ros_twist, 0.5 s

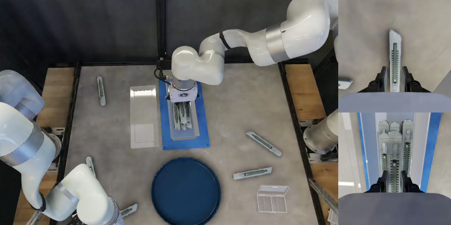R 135 2 98, 1 0 -100, 6 -100 0, 22. L -259 246 40, 0 1 -100, -91 -42 -1, 27. Camera -323 60 978, 43 -1 -90, -3 -100 -1

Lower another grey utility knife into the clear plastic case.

right_twist: {linear: {x: 0.000, y: 0.000, z: -0.053}, angular: {x: 0.00, y: 0.00, z: 0.00}}
right_gripper: {position: 0.000}
left_twist: {linear: {x: 0.000, y: -0.001, z: -0.034}, angular: {x: -0.01, y: 0.01, z: 0.00}}
left_gripper: {position: 0.044}
